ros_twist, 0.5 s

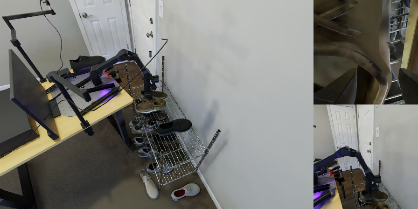R 350 -207 -200, -8 -6 -100, -56 -82 9, 34. Camera -214 -1031 818, 42 50 -76, 77 -64 0

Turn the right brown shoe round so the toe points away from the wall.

twist: {linear: {x: -0.002, y: -0.001, z: -0.018}, angular: {x: 0.00, y: 0.00, z: 0.00}}
gripper: {position: 0.034}
